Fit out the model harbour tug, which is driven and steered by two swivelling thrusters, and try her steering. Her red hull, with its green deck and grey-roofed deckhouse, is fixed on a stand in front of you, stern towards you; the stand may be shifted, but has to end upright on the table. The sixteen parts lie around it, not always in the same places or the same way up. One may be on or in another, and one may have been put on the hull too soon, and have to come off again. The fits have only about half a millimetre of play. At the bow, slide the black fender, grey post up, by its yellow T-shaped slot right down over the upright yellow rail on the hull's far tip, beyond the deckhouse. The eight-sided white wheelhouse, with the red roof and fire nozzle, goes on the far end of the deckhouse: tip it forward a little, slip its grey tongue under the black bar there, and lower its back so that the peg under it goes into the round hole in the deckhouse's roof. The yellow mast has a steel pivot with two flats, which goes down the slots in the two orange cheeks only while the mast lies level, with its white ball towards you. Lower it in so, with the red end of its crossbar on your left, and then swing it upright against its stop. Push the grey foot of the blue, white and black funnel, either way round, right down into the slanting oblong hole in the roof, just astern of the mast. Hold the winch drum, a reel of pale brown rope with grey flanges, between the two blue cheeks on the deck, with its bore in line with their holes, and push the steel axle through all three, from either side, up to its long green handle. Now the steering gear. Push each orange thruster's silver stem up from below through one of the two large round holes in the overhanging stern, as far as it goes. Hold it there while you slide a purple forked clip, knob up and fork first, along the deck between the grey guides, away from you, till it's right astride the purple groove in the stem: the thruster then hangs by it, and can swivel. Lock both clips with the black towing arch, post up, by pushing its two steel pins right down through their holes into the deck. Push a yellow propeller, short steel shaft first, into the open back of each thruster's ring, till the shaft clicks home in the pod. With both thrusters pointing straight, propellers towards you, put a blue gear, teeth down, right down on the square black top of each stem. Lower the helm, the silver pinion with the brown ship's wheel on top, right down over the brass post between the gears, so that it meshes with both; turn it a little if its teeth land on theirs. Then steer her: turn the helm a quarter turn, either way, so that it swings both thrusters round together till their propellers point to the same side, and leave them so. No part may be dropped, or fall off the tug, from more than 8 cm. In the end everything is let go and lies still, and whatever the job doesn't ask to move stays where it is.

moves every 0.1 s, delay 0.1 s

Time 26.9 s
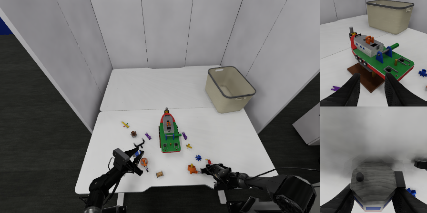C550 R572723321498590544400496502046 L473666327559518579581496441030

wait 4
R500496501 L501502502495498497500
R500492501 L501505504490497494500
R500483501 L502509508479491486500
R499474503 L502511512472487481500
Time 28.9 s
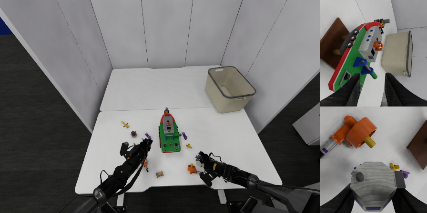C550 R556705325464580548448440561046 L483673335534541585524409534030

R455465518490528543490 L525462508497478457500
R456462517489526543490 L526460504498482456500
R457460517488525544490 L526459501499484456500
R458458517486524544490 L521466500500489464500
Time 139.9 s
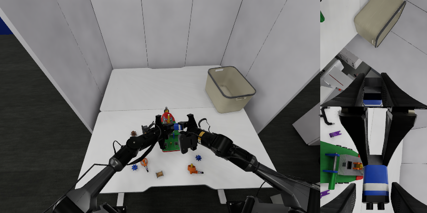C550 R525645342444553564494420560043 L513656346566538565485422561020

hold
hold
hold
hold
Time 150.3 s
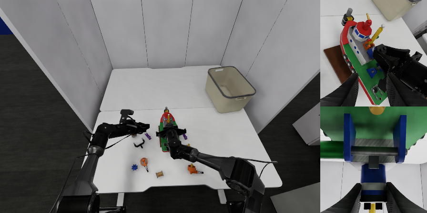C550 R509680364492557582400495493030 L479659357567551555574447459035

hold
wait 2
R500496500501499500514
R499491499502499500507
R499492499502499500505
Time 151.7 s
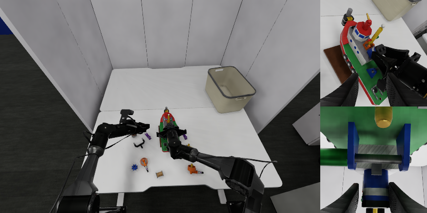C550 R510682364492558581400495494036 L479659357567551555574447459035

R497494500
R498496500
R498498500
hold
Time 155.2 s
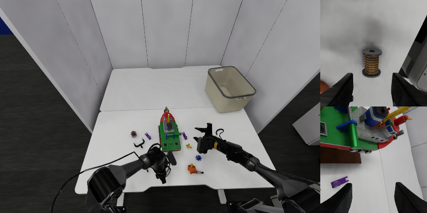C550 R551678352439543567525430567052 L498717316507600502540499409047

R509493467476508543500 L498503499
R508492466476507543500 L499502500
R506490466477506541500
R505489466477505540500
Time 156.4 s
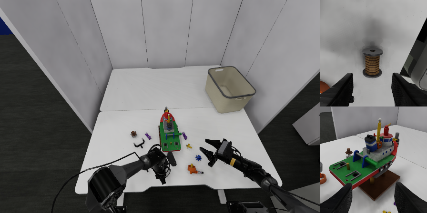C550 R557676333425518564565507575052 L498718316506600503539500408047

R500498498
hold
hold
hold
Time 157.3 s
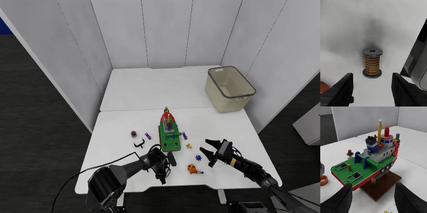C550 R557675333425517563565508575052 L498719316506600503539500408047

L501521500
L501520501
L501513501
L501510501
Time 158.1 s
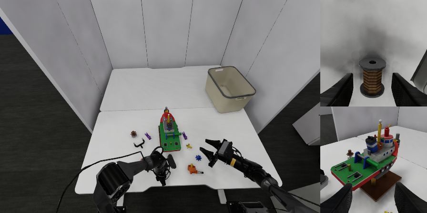C550 R557675333425517563565508575052 L498728316506600503539500408047

L499507500
L499507500
L499505500
L499503501
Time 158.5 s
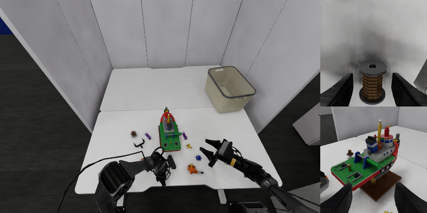C550 R557675333425517563565508575052 L498730316506600503539500408047

hold
hold
hold
L499500500500500500460
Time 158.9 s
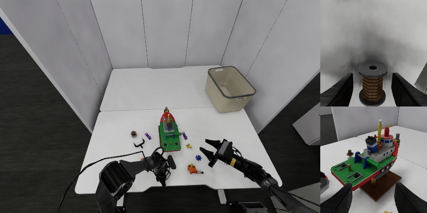C550 R557675333425517563565508575052 L498731316506600503539500408047

L499500500500500500460
L500500501500500500467
L500500501500500500479
L500500501500500500478
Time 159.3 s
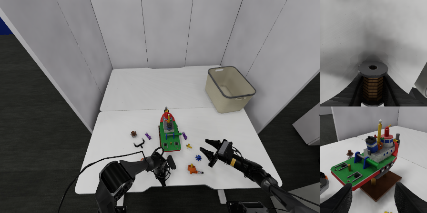C550 R557675333425517563565508575052 L498731315506600503539500408022

L500500501500500500478
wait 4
R505498510500505502488 L501494500
R510495520499510503488 L501489500
R524491541495521507494 L499477505502499500490
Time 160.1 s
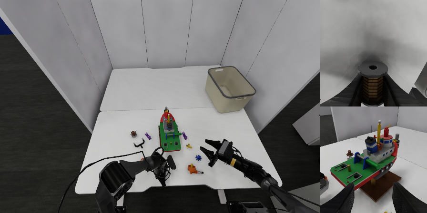C550 R557675334425516565566509574044 L498731315506600503539500408022

R536489559492530510500 L497466510505497499490
R546491567487537514500 L490460528513491495490
R551495566483540517500 L483460543520485493490
R549506556478540520500 L475460557527480489490
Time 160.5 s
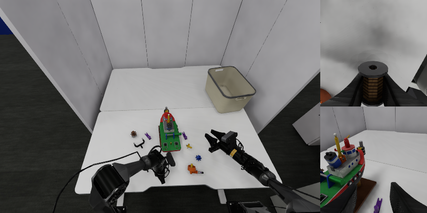C550 R568672349448516584584523548041 L496722320507599510543506410022

R545514547475538522500 L470460562531478486490
R534524534472534525500 L468454561534478482490
R525530525471531526500 L467448559535479480490
R508535514468526528500 L468439550536481476490
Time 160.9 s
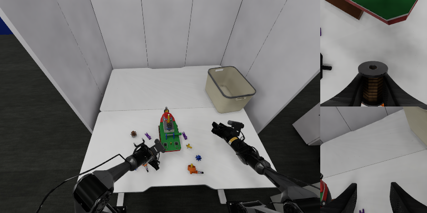C550 R580675362478528593587548506041 L486710337513591539561523425022

R496538506467523530500 L468432543536484474490
R477536498466518532500 L472425526536489470490
R465534492465515533500 L476421513535493468490
R451527486465512534500 L485428494530499469490
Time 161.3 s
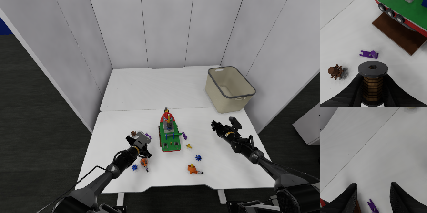C550 R579686364488558581559570459041 L472687351524560577583529452022

R463517489476505523500 L496448485519504475490
R454513486476503526500 L503453468516510474490
R442505483475500529500 L512467450510514474490
R426498478471498536500 L518475438506517474490
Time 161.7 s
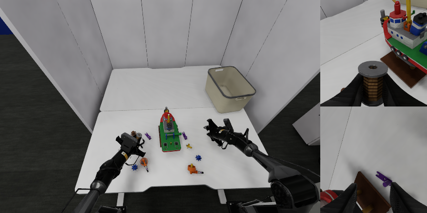C550 R566691361475574563531567433041 L467669346538531587588515456022

R418486475471495538500 L521488445501515480490
R417477474472493538500 L519497456497513486490
R434475479479492531500 L512499475497507493490
R450478483485493524500 L505498488499503496490
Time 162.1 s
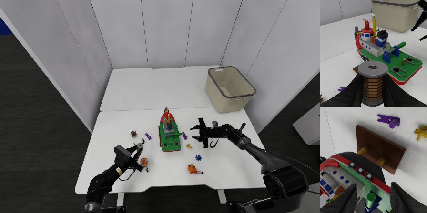C550 R544686355445573539508552415041 L472666330556520580582499443022

R470486489491495514500 L502497495
R483493493496496507500 L501496497
R490497496498496503500 L501496498
R492498496499497502500 L501496498
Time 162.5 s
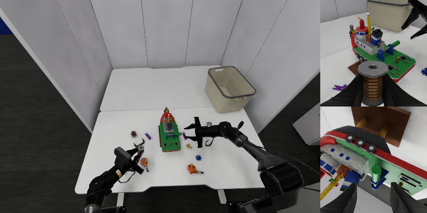C550 R536682353433567532502545411041 L473667328558520579581497442022

R493499496499497501500 L501497498
R493499497499497501500 L501497499
R495499497499497501500 L500498500
R497499498
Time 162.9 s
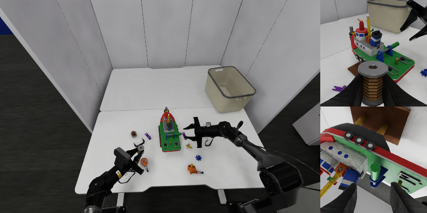C550 R535682352433567531503544410041 L473666328558519579581497442022

R498499499
hold
hold
hold
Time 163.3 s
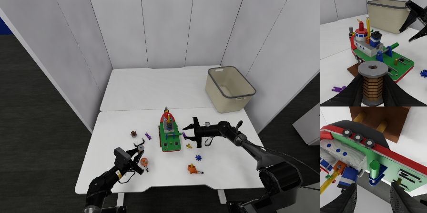C550 R534682352432567529504544410041 L474666328558518579581496442022

hold
R501504498503497496490
R501507495506494493490
R503515491512487485494
R506521488518481478500
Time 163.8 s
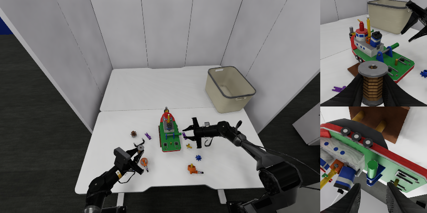C550 R534683351432568528510546412031 L473666328558518579581496442022

R510525487522476473500
R513525489524473471500
R514521492525472471500
R514517494526471472500
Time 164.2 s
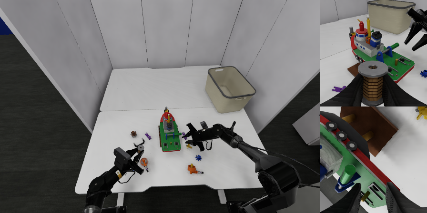C550 R536690346445579526546555431031 L473666328558518579581496442022

R514513496527470473500
R513510499527470473500
R512507502527469473500
R511504504527469474500
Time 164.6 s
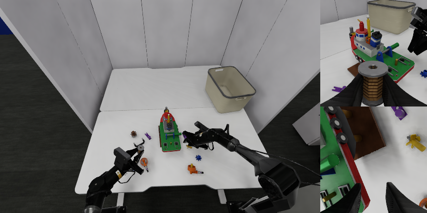C550 R539695344458586531580551468031 L473666328558518579581496442022

R509501505526468475500
R508498506526467475500
R505495507526466476500
R503492508526466476500
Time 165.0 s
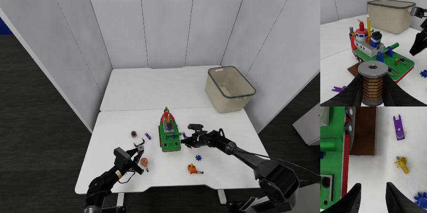C550 R541696345469586540595529511031 L473666328558518579581496442022

R500490509526466477500
R497488509526466477500
R494485508526466477500
R491483507526465477500
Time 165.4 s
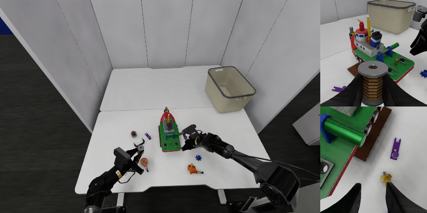C550 R541695347473583549589502546031 L473666328558518579581496442022

R488482506526465478500
R486481505526465478500
R483480503526465478500
R481479502525465478500
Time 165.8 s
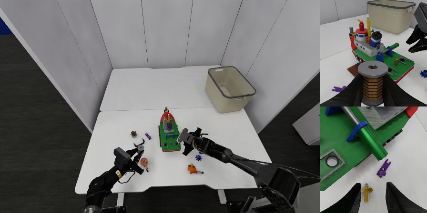C550 R538690349473576559561467572031 L473666328558518579581496442022

R479478499525466479500
R478479497524467479500
R481482496519473484500
R485486497515480488500
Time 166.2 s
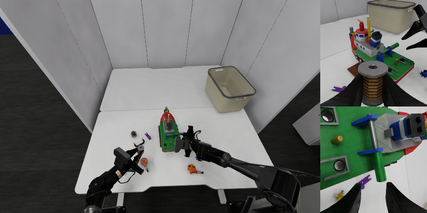C550 R530684350466567566516435574031 L473666328558518579581496442022

R491490497509488494500
R495493498505494498500
R498495498502496500500
R499496498502497501500
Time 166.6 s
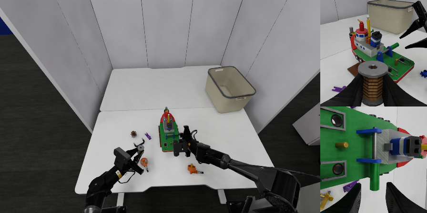C550 R528682350463564567501428569031 L473666328558518579581496442022

R499496498501498502500
R499497498
R499497499
hold
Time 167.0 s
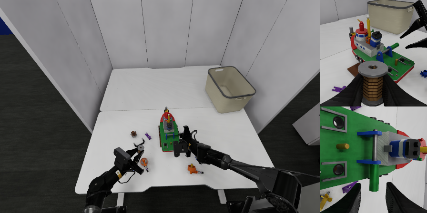C550 R527681349462564567499427569031 L473666328558518579581496442022

hold
hold
hold
R499504505
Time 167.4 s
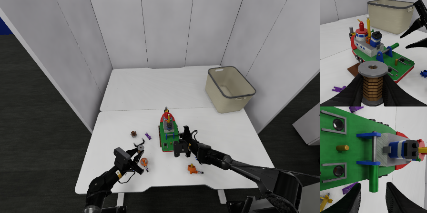C550 R527681349461563567500427569031 L473666328558518579581496442022

R498507509499500500500
R496512515
R495515517498500499500
R494514517
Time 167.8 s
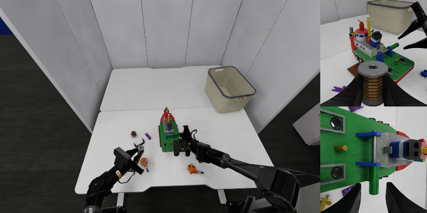C550 R527682350460563566501428569031 L473666328558518579581496442022

R496509513
R496507511
R497506510
R496506511
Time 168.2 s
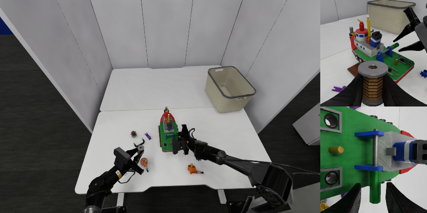C550 R526686354461565565500429570031 L473666328558518579581496442022

R497507510
R497505509
R497505509
R497505509
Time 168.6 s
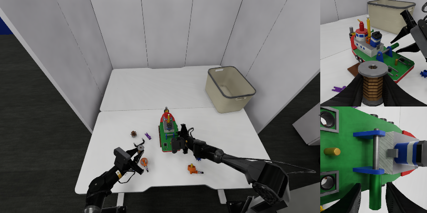C550 R525688356461565565500429570031 L473666328558518579581496442022

R498504507
R499503506
R499501505
R499501504
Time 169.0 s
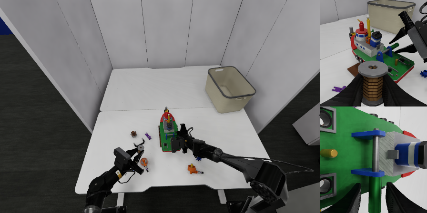C550 R524689357460565565500429570031 L473666328558518579581496442022

R499501504
R499501504
R499501503
hold
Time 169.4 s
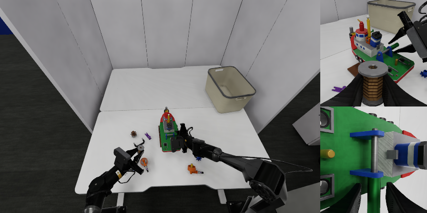C550 R524689358461564565500429570031 L473666328558518579581496442022

hold
hold
R501500500499500500469
R501500500499500500469
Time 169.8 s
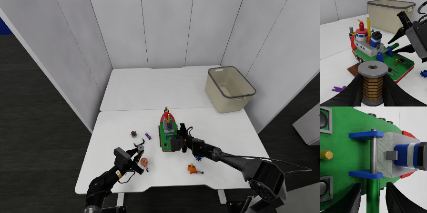C550 R524689358461564566500429570024 L473666328558518579581496442022

R501500500500500500483
R500500499500500500486
R500500499500500500486
R500500499500500500486
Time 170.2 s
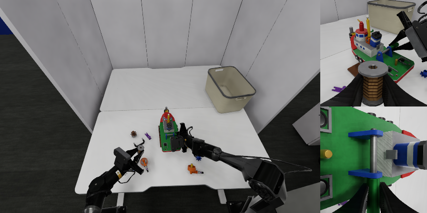C550 R524689358461565565500429570015 L473666328558518579581496442022

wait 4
R502500500
R503499500
R504499500
R506499500
R508499500
R510499501
R509499501
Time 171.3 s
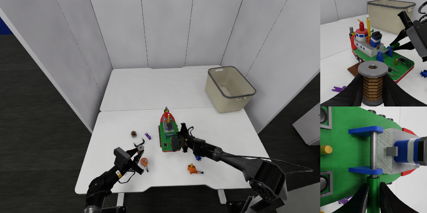C550 R525690358461565565501429571015 L473666328558518579581496442022

R509499501
R510499501
R509499501
R510499500
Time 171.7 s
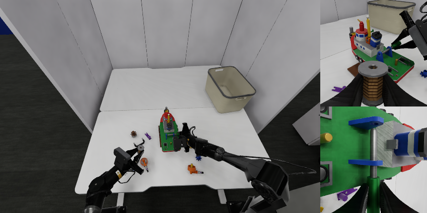C550 R527689359461565565500429570015 L473666328558518579581496442022

R510499500
R510499501
R509499500
R510499500
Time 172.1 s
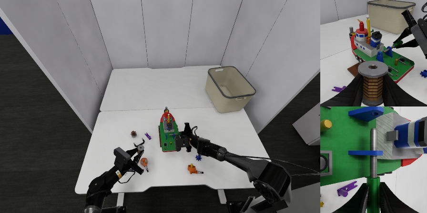C550 R530689359461565565500429570015 L473666328558518579581496442022

R509499501
R509499501
R509499500
R509499500
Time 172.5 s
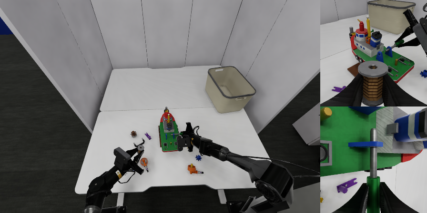C550 R533689359461565565500429570015 L473666328558518579581496442022

R509499500
R509499500
R509499501
R509499501
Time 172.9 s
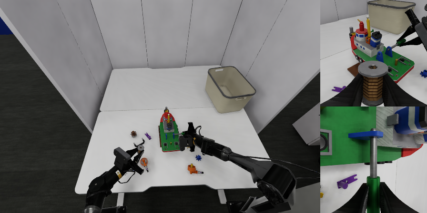C550 R535689359461565565500429570015 L473666328558518579581496442022

R510499500
R509499500
R508499500
R506498500
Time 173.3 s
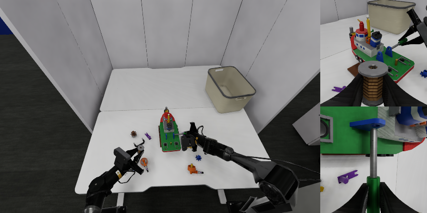C550 R538690360461565565499429571015 L473666328558518579581496442022

R503497500
R501496500
R500496500
R500496500
